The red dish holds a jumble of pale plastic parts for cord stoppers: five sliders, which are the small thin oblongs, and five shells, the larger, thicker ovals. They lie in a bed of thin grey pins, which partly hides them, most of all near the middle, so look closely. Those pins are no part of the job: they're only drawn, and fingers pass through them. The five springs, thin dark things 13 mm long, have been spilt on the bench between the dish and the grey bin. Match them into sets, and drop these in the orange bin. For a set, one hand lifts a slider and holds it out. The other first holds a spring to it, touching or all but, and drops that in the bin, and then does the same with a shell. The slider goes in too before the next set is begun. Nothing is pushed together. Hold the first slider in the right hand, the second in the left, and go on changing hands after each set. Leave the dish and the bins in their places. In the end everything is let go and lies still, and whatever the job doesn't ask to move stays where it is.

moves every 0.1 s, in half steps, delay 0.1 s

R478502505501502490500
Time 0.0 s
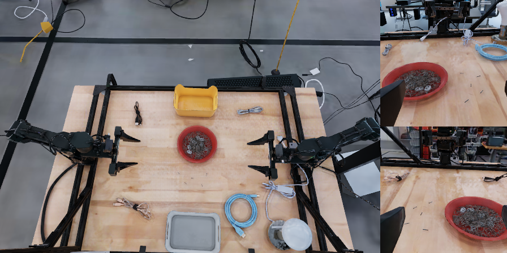C565 R553715319401512506505491599079 L452714323599515498498503400080

R456504508503502478500
R423504524503504452500
R402516539502508424500
R397524553499508408500
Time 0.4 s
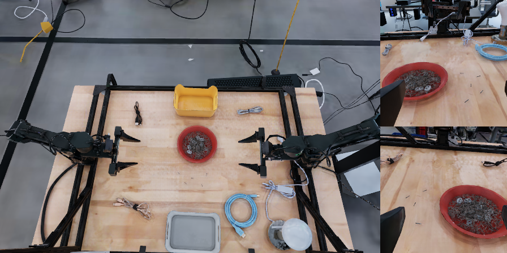C565 R539718323411544510505487599079 L452714323599515498498503400080

R405530553495506402500
R413534557489504399500
R417534558485506403500
R450522537489504441500
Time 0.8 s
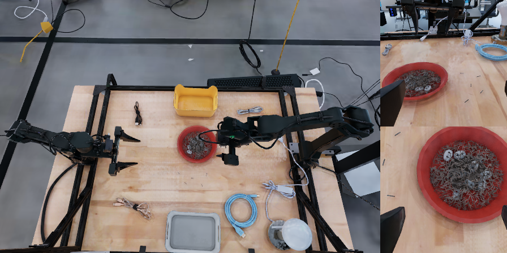C565 R521727336466594508501492600079 L452714323599515498498503400080

R448530539489504447500
R435540547487504441500
R450530541489504451500
R471530526493504476500
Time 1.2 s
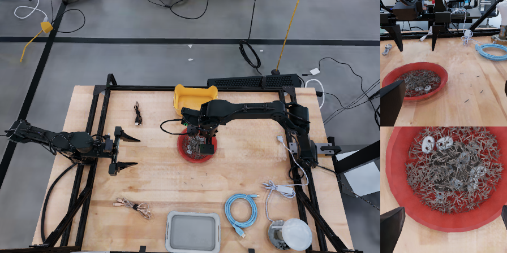C565 R512733343498600501502499600079 L452714323599515498498503400080

R473534521497504490500
R483524513498502494500
R492508504
hold
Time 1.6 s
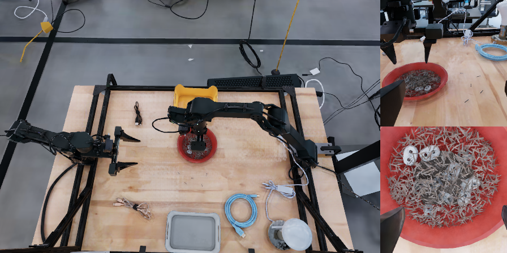C565 R509738345504600500504500600079 L452714323599515498498503400080

hold
hold
hold
R511502491500496502460
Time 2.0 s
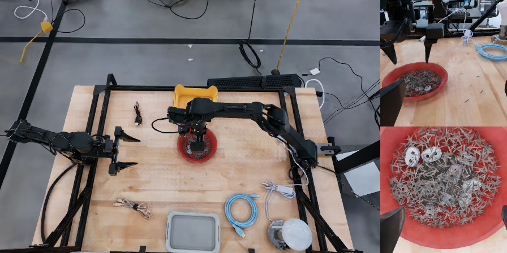C565 R508738345504600500504500600079 L452714323599515498498503400080

R523506479500492502460
R538532468500484504460
R544554460500478506472
R529558474500484504484
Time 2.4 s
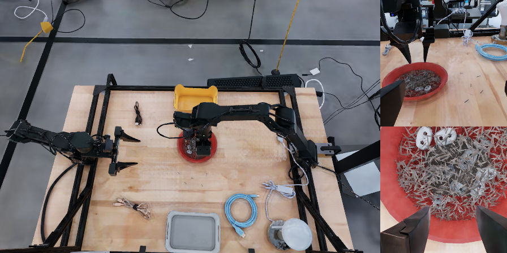C565 R516745339501600500492500600024 L452714323599515498498503400080

R513546489502494502494
R500522498
R502508498
hold
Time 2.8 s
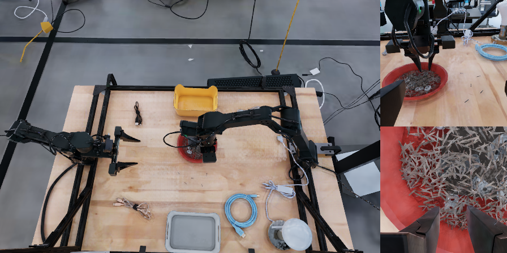C565 R517750338500600500491500600020 L452714323599515498498503400080

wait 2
R496506502498514500500
R494514502498530500500
R496516500498522500500
R498516500500508500500
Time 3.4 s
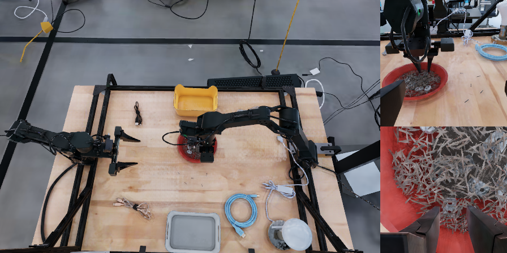C565 R516751338500600500505500600020 L452714323599515498498503400080

R502514498
R502512498
R502506500500500500480
R504504500500500498480
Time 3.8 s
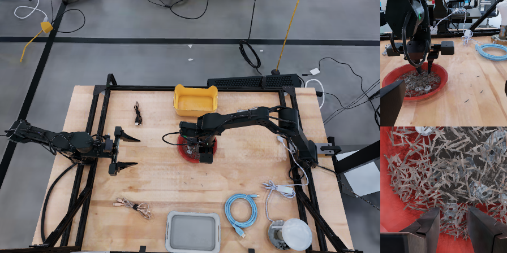C565 R516753338499600499503501600009 L452714323599515498498503400080

R504506500500500498491
R502504502500500498493
R502504500500500498493
R502502500500500500493
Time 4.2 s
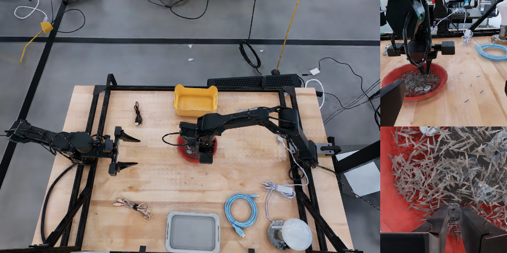C565 R516753338499600499503501600008 L452714323599515498498503400080

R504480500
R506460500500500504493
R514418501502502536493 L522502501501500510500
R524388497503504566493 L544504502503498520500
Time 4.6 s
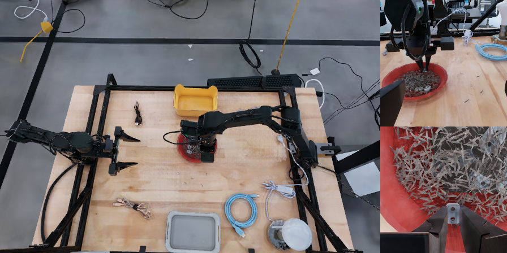C565 R518745338492600501504500600008 L453715323598519500499504400080

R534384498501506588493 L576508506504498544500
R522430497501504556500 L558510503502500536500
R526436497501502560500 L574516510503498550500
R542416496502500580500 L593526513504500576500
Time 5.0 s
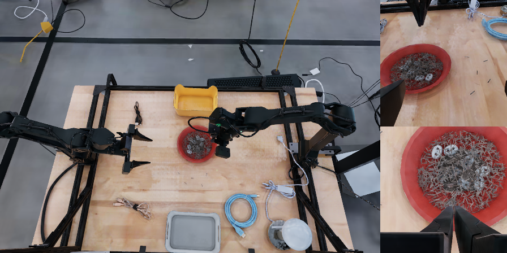C565 R525726338441581503507502600000 L469718325585552502498506400080

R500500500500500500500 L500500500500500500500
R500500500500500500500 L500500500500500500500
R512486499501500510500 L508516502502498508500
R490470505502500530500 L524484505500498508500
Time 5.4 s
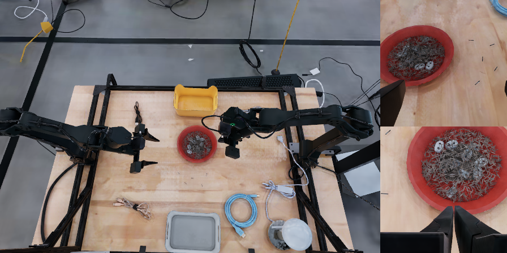C565 R528727338438578502508503600000 L472719326580560503498507400080

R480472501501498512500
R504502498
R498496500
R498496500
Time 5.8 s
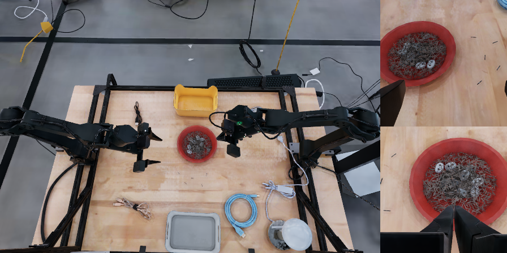C565 R526724338434575503507503600000 L471720325580561502498507400080

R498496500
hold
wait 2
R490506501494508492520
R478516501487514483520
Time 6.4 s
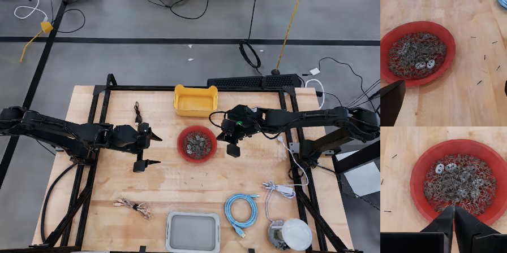C565 R525724338435576502508503600004 L471720325580561502498507400080

R470532502476534467516
R470548504466550452500
R476556503465564442500
R482560503469568438500
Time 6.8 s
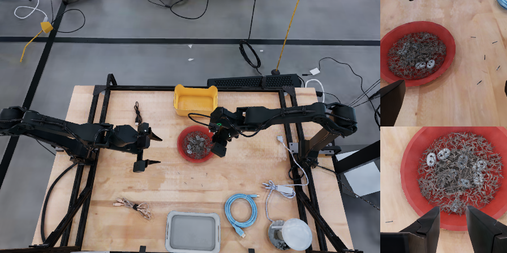C565 R519732339462592502541515590020 L471720325580561502498507400080

R486566503479566439500
R490572503485564441500
R496564502494538464500
R498550500499514488500
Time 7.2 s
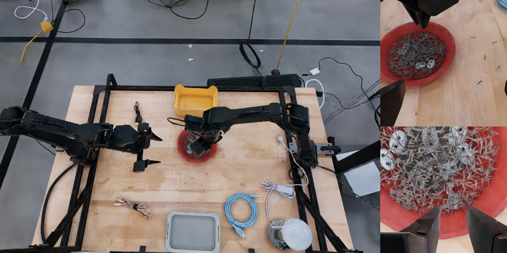C565 R518747339500600500577500564020 L471720325580561502498507400080

R498528502
R500510500
hold
hold
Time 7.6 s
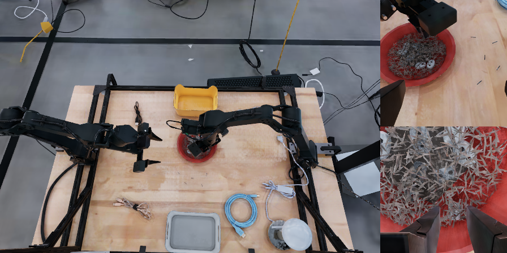C565 R517749339500600500577500564020 L471720325579561502498507400080

hold
hold
R500508500
R500516500
R500516500
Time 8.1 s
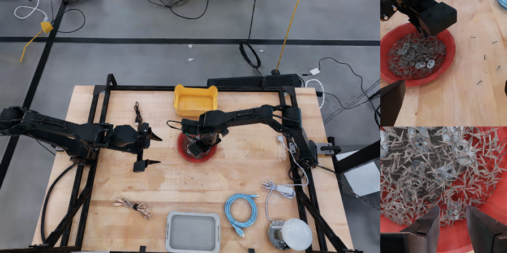C565 R517751339500600500577500564020 L471720325579561502498507400080

R500516500
R502512500
R502512500
R502506500500500500480
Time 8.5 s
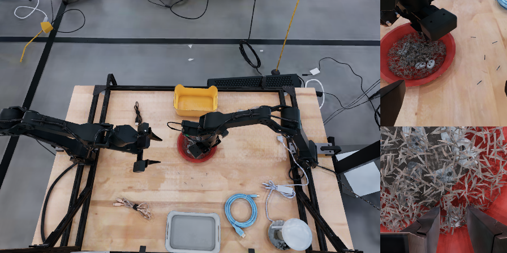C565 R517753339499600500577501564015 L471720325579561502498507400080

R502504500500500498480
R502504500500500498491
R502504500500500500493
R504504500500500498493
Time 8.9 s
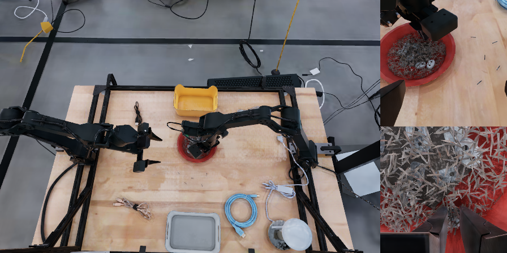C565 R517753339499600500577501564008 L471720325579561502498507400080

R502504502500500498493
R502484500
R504466498500500502493
R510428499503490528493
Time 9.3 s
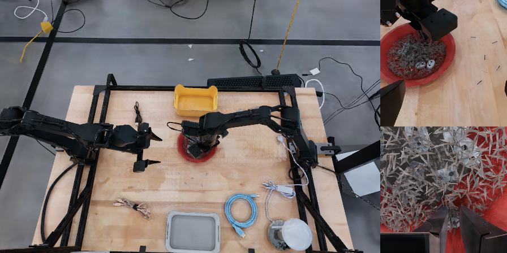C565 R519749339498600500576502565008 L471720325579561502498507400080

R516402499507480552493
R524396499514470573493
R532400496518466581493
R536408496524464585493 L516506503500500508500
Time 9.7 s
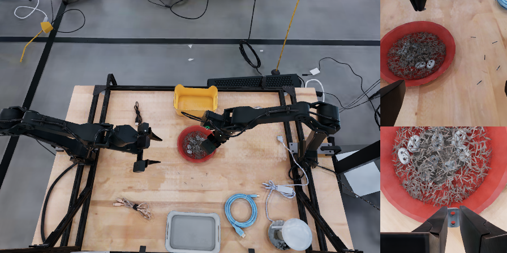C565 R523731339457590503558525577008 L471720325579561502498507400080

R538412496530468586493 L530516504501500516500
R542416496536472584493 L558526507502500540500
R546418494540474584493 L578534510501500560500
R552418495544478582493 L589530517498500576500
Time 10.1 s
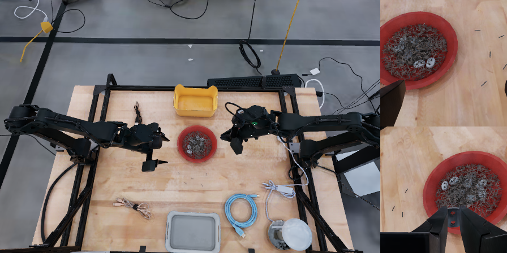C565 R533713338410543506519528594008 L484726327556583503496506400080

R558416495546482581493 L589530519498500584500
R568418496544490572493 L585524523498498578500
R544450496526496541493 L553516515498498546500
R546454494526498539493 L549514515498498536500
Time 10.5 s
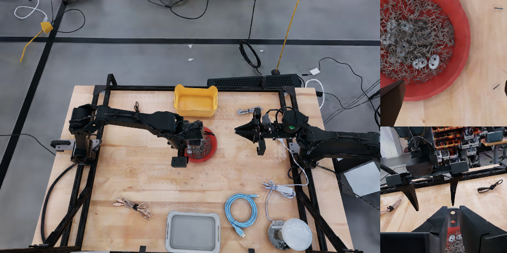C565 R543700338400501505505508600008 L499731331515599501495502400080

R532466496519498527493 L540512510499500528500
R532476496511498517493 L530518510499498520500
R534478496505500510493 L526524509497498510500
R524488497504502506493 L520516505
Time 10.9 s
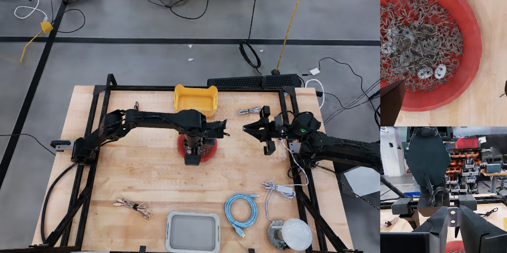C565 R549696337401489504504501600008 L504735333502600500496501400080

R508492496 L506506500
hold
hold
R502496500
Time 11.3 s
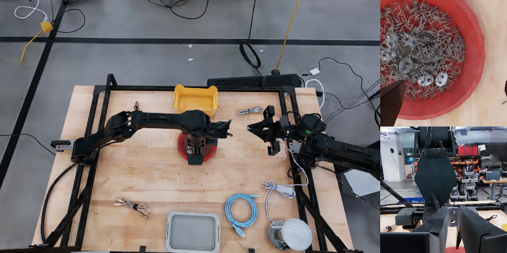C565 R551694337401487504504500600008 L505736333501600500496500400080

R502496500
hold
hold
hold
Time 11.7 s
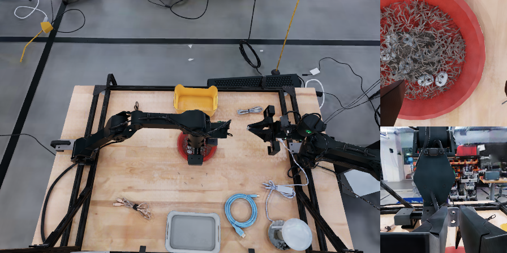C565 R551694337401487505505500600008 L505736333501600500496500400080

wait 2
L491500489502510500460
L481500479502518500460
L464504456502544500460
L453508443500564500471
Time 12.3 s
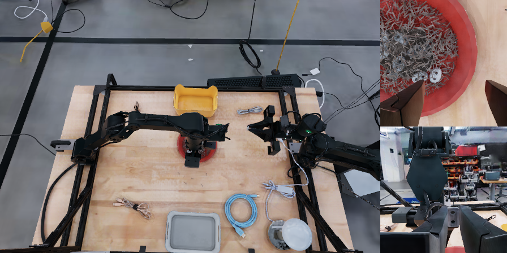C565 R551694337401487505505500600008 L501736329501600500483500401035

L447518437502580500483
L447526437502586500494
L455552448502576502500
L462568454502566500500
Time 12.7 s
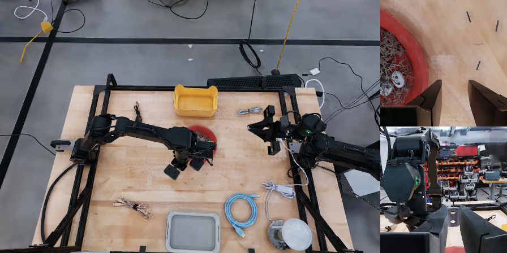C565 R551694337401487505505500600008 L491741316500600500432500427019

L477564475500536500500
L491548489500512500500
L500522498
L500508498
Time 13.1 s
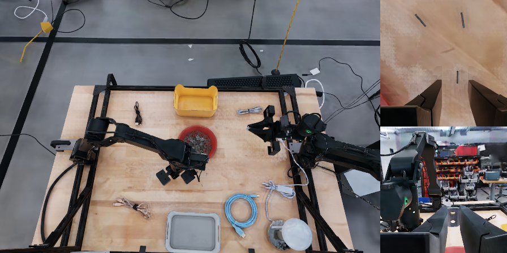C565 R551694337401487505505500600008 L488751313500600500422500438019

hold
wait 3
L498508500
L494516498
L494516498
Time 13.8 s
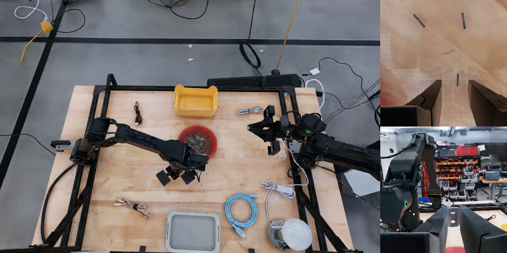C565 R551694337401487505505500600008 L487753313500600500422500438019

L496516500
L500512500
L500510500
L498506500500500500482
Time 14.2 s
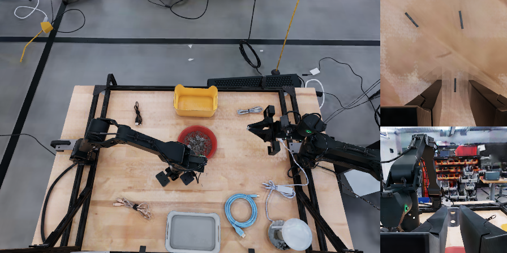C565 R551694337401487505505500600008 L487754313501600500422500438019

L498506500500500500482
L498504500500500502492
L498498496
hold
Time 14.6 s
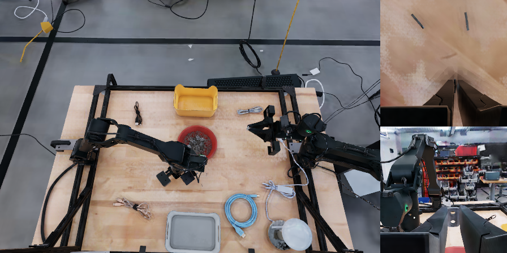C565 R551694337401487505505500600008 L488754313501600500422501438001

L496502498
L500482500500498498500
L502464502498496496500
L514440507497490488500
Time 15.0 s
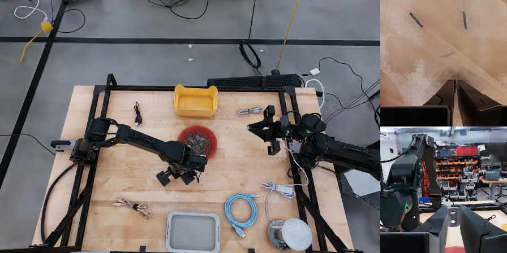C565 R551694337401487505505500600008 L487751313501600500422501437001

L521430511495484482500
L531428514493480476500
L533430516491478474500
L537436518489476471500
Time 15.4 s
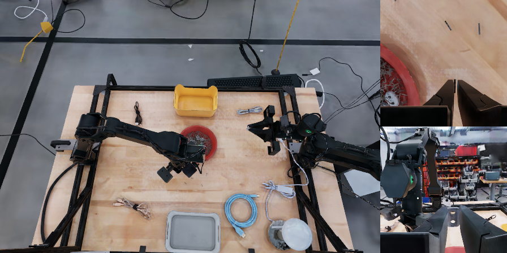C565 R551694337401487505505500600008 L493738316517599497432509427001

L539438518489474471500
L539442520490474469500
L539442520488476469500
L543444518486476469500
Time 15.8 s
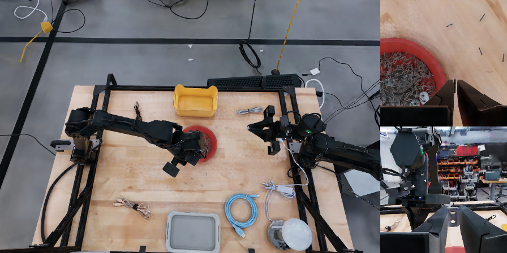C565 R551694337401487505505500600008 L502724320541591494451516414001

L545444520486476467500
L545446520486476467500
L545448520484478467500
L547448523484478467500
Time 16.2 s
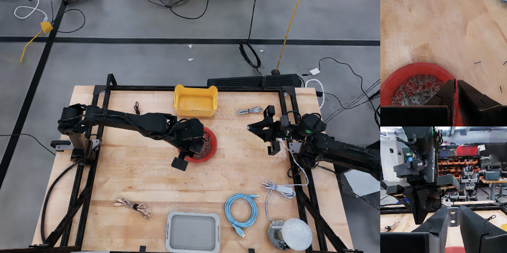C565 R551694337401487505505500600008 L511715324559581494468517407001

L549448521484480469500
L551448523484482469500
L551448523484482469500
L555452523484484471500
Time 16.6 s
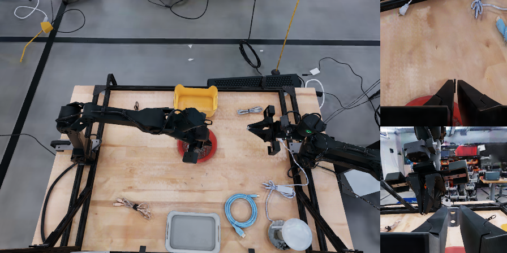C565 R551694337401487505505500600008 L521705329576565495484511402001

L557452523483486473500
L559454523485488475500
L563454521487490477500
L557468515491492483500
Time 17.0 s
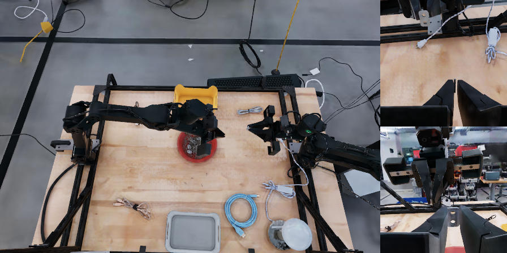C565 R551694337401487505505500600008 L535695334587549497495502400001

L550480509495496490500
L528492503
L510498501
hold
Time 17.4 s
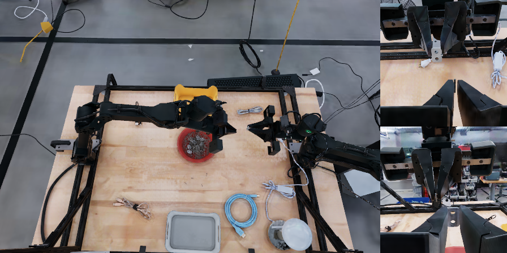C565 R551694337401487505505500600008 L540694334589546497496501400001

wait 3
L513500511
L529500526500498500500
L547504523500498496500
L555506511501502490500
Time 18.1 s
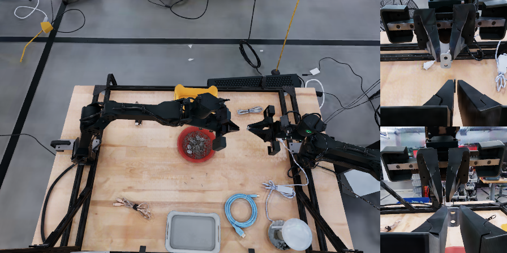C565 R551694337401487505505500600008 L546695338589545498498500400001

L538504502500502498500
L516502501500500508500
L504498502500500506500
hold
